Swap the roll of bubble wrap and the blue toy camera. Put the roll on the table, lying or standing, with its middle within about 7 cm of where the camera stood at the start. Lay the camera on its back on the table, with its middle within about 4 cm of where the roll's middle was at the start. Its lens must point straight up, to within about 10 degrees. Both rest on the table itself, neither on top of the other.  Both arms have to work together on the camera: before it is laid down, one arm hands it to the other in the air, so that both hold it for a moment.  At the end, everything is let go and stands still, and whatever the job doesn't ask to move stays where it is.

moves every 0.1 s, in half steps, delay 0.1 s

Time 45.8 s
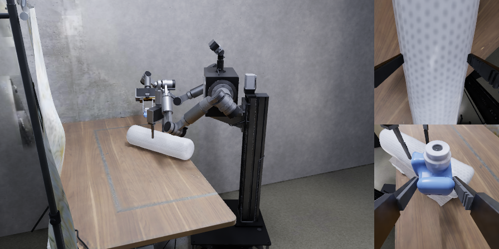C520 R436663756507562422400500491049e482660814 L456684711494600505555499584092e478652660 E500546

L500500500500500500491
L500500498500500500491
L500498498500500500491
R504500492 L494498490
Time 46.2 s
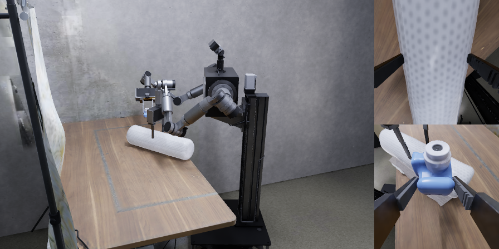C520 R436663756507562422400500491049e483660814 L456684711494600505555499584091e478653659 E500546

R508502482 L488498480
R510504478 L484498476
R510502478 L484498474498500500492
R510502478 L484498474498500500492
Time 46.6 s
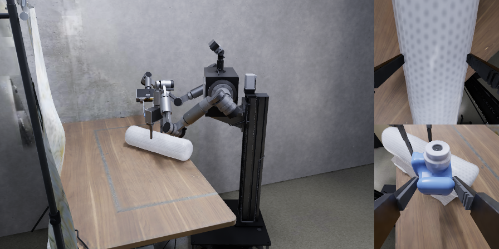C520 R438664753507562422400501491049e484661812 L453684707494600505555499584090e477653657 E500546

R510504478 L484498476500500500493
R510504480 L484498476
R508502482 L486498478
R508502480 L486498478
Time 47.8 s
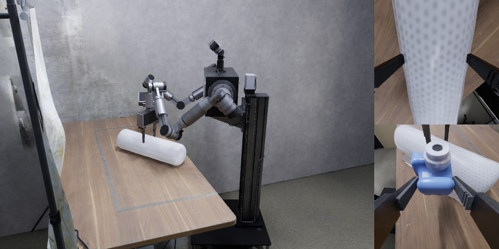C520 R444666740507562422400501491049e488664804 L444684693494600505555499584090e475652645 E500546

R510502480498502500490 L484498476
R510504478 L484498474
R510504478 L484500474
R510502478 L484500476
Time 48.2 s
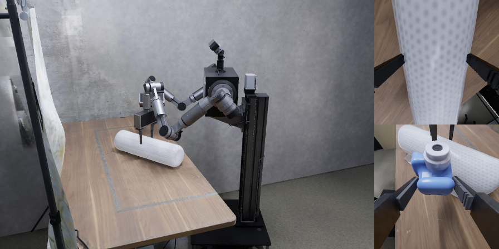C520 R445667736506562422400501492049e490666802 L441684688495600505555499584090e474651641 E500546

R510502480 L486500476
R510502480 L486500476
R508502482 L486500478
R508502480 L486500478
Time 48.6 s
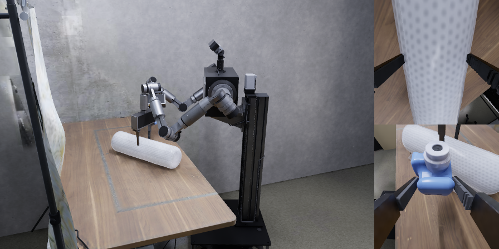C520 R447667732507562422400501492049e492667799 L438684683494600505555499584090e474650637 E500546

R510504480 L484500476
R512504478 L484498474
R510502478 L486498474
R510502480 L486500474
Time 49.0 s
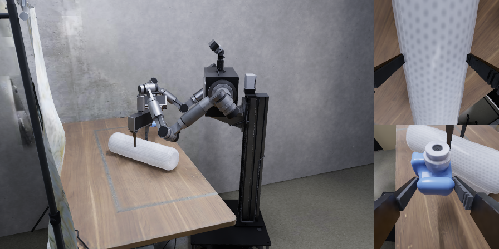C520 R449668728507562422400501492049e494667797 L435684678495600505555499584090e473649634 E500546

R510502480 L484500476
R510504478 L484500476
R508502480 L486500478
R508502484 L488500480
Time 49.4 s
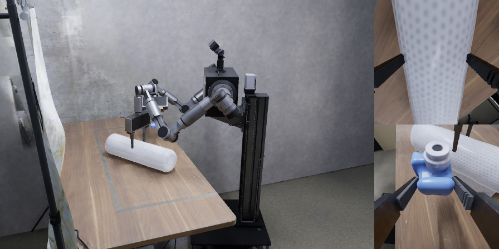C520 R451669723507562422400501492049e496668794 L431684673494600505555499584090e473648630 E500546

R508502484 L488500482
R506502486 L490500484
R506500488 L492500484
R506500488 L492500486500502500490
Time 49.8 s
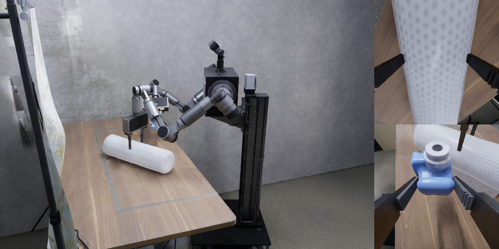C520 R453670720507562422400501492049e497668793 L429684670494600505555499584090e473647628 E500546

R506502488 L492500488
R504502490 L492500488
R504500492 L494500490
R504500492 L496498490
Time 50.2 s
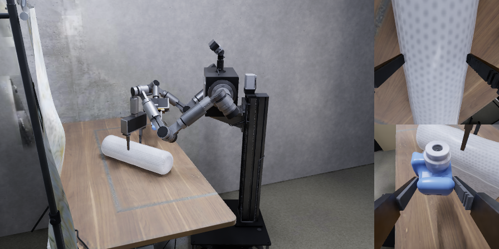C520 R453670718507562422400501492049e498669791 L427684667494600505555499583090e473647626 E500546

R504500494 L496500492
R502500494 L496500492
R502500494 L496500492
R502500494 L494500492
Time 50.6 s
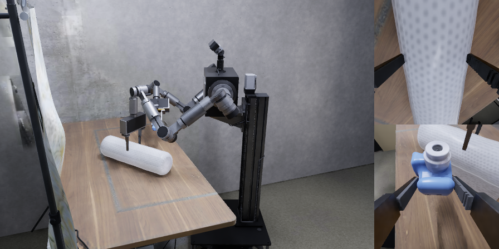C520 R454670717506562422400500492049e498669791 L426684666494600505555499583090e473646625 E500546

R502500494 L494500492
R504500494 L496500492
R504500494 L496500494
R502500494 L496500494
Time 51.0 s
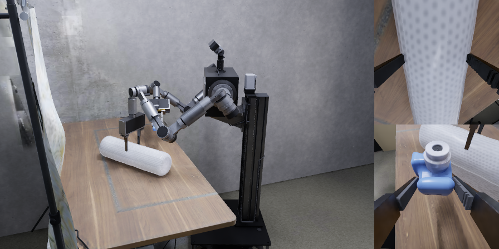C520 R455671716507562422400501492049e499669790 L425684664494600505555499583090e473646624 E500546

R502500494 L496500492
R504500494 L496500492
R504500494 L496500494
L498500496
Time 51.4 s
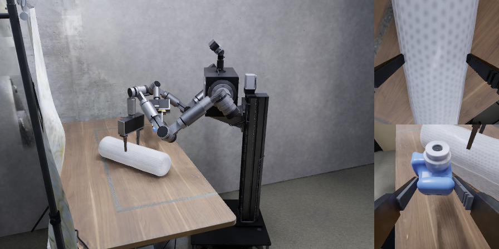C520 R455671714507562422400501492049e499669789 L424684663494600505555499583090e473645624 E500546

hold
hold
hold
L500498500500500500514
hold
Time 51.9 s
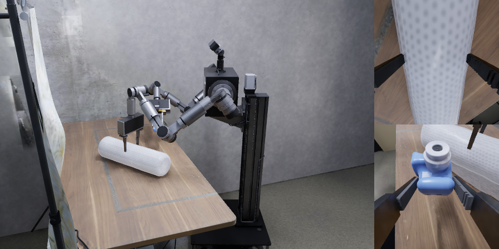C520 R455671714507562422400501492049e500669789 L424684663494600505555499583090e472645623 E500546

hold
hold
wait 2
R498506500 L500488496
R500516500 L502476494
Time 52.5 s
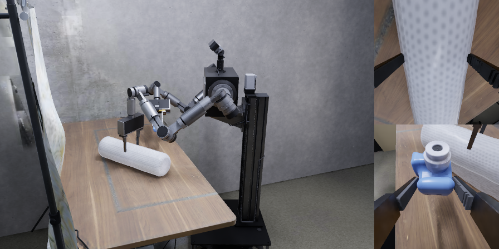C520 R455671714506562422400501492049e500669789 L424684662494600505555499583092e472645623 E500546

R500520500 L500470494
R500520502 L500470496
R500520502 L500470494
R500522500 L500472494
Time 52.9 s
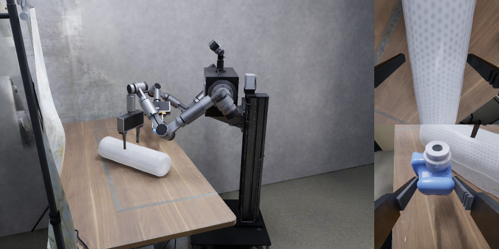C520 R455675714506562421400500492049e501671790 L424678661494600505555499583092e471642623 E500546

R500520500 L500472494
R500518500 L500472494
R500518500 L500474490
R500520502 L500476484e498492504
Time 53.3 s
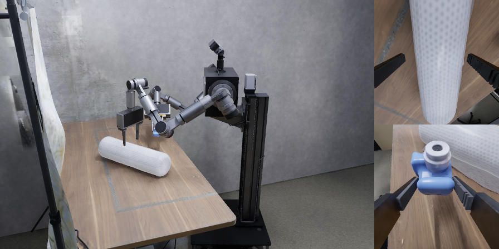C520 R455679714506562421400500492049e503673790 L424673660494600505555499583092e470639623 E500546

R500520502 L502478482e498492504
R500520500 L502478482
R500520500 L500478480
R500520500 L500478480
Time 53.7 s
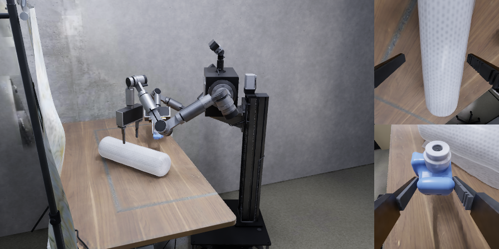C520 R455683714506562422400500493049e505675791 L425668656495600505555499584092e470637623 E500546

R500520500 L502478482
R500520502 L502478482
R500520502 L500478482
R500520500 L500478480
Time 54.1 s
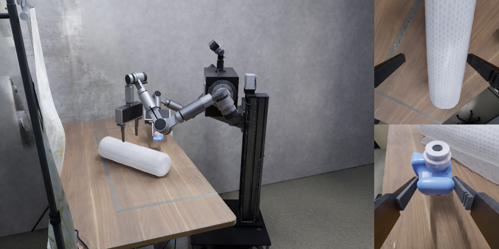C520 R455688714506562422400500493049e507676792 L425664652494600505555499583092e469634621 E500546

R500520500 L500478480
R500520500 L500476480
R500520500 L502476480
R500520500 L502478482500502498500
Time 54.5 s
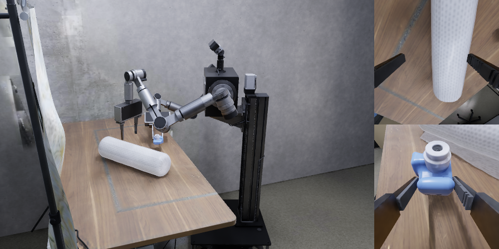C520 R455692714506562422400500493049e508678793 L425659647494600505555499583092e469631619 E500546

R500518500 L500478482
R500518502 L500478482
R500512502 L500486488
R500510500 L500488490
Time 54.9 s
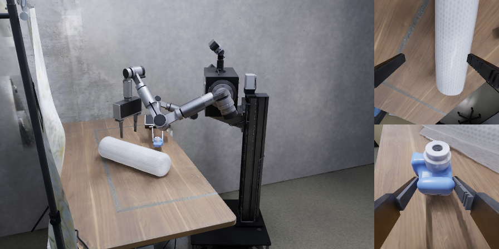C520 R455696714506562422400500493049e510679793 L425655644495600505556499583092e469628617 E500546

R500512500 L502486488
R500514500 L502484486
R500512500 L500484488
R500510500 L500486490
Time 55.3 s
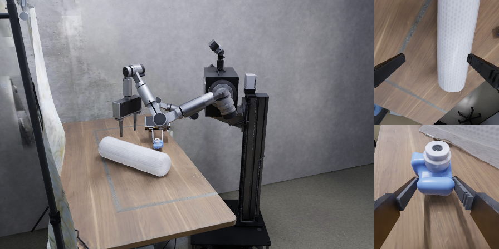C520 R455698714506562422400500493049e511679794 L425653641495600505556499583092e469626616 E500546

R500510500 L500488492
R500508500 L500490492
R500508502 L500490492
R500506502 L500490492
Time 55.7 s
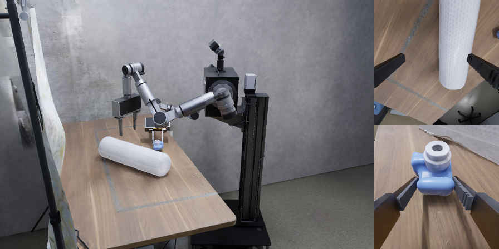C520 R455700714506562422400500493049e511680794 L425651639495600505556499583092e469624615 E500546

R500506500 L500492494
R500506500 L500492494
R500506500 L500492494
R500504500 L500492494
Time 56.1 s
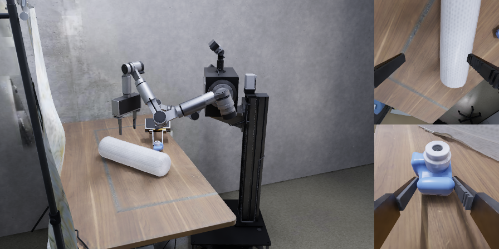C520 R455702714506562422400500493049e512680794 L425649638495600505556499583092e469623614 E500546

R502504500 L502494494e504490486
R502504500 L500494496e504490486
R500506500 L500492496
R500506500 L500492494
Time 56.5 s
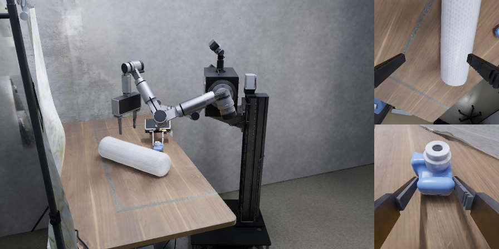C520 R455703714506562422400500493049e512680794 L426648637496600505556499583092e469621612 E500546

R500504502 L500494494
R500504502 L500494496
R500506500 L500492496
L500494496
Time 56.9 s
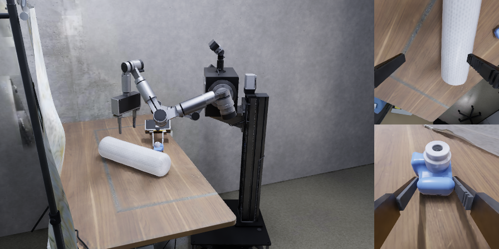C520 R455704714506562422400500493049e513681795 L425647636495600505556499583092e469620612 E500546

hold
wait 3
R500502500
R500506500
R500508500
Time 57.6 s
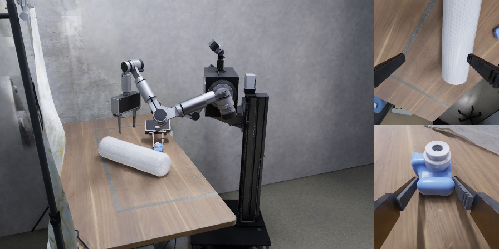C520 R455705714506562422400500493049e513681795 L425646635495600505556499583092e469620611 E500546

R500508500502500500490
R500506500
R500500500
R500500500
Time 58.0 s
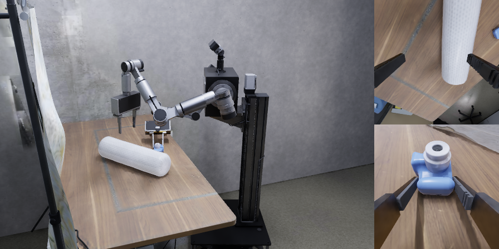C520 R455706714506562422400500492049e513681795 L425646635495600505556499583092e469620611 E500546

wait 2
R500498500500500500530
R500496500500500500530
R500498500500500500525
R500498500500500500512
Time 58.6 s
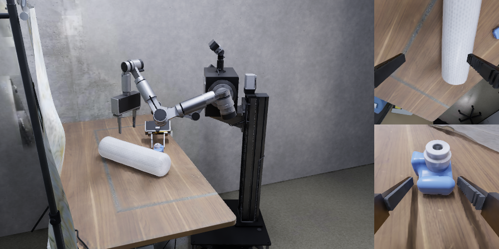C520 R455706714506562422400500492071e513681795 L425646635495600505556499583092e469620611 E500546

R498470516
R498442530
R494430536
R496430536
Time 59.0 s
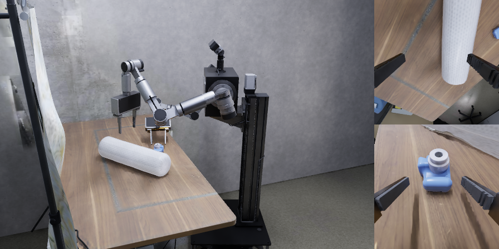C520 R455699718507563422400501492077e511680796 L425646635495600505556499583092e469620611 E500546

R496430538
R496430536
R496458520
R498488506
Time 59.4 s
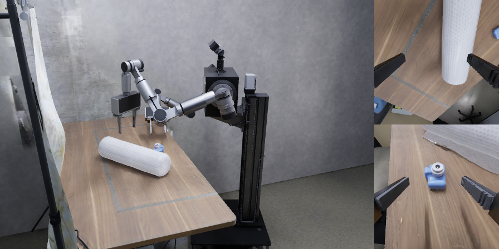C520 R455685725506562422400500492077e505677797 L425646635495600505556499583092e469620611 E500546

hold
hold
hold
hold
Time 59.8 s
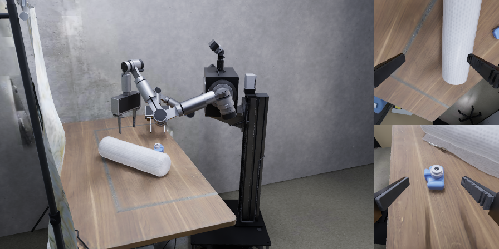C520 R454684725506562422400500492077e504677797 L425646635495600505556499583092e469620611 E500546

hold
hold
hold
hold
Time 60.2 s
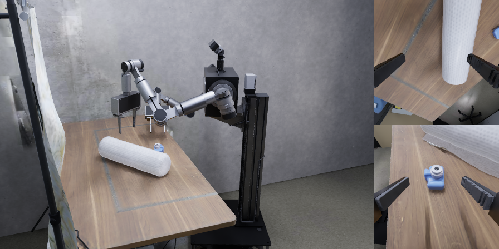C520 R454684725506562422400500492077e504677797 L425646635495600505556499583092e469620611 E500546

hold
hold
hold
hold
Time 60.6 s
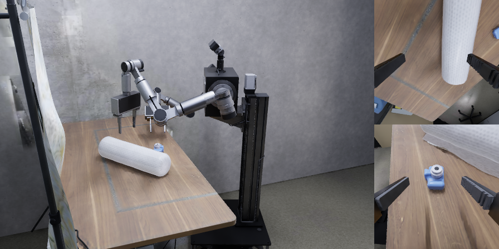C520 R454684725506562422400500492077e504677797 L425646635495600505556499583092e469620611 E500546

done
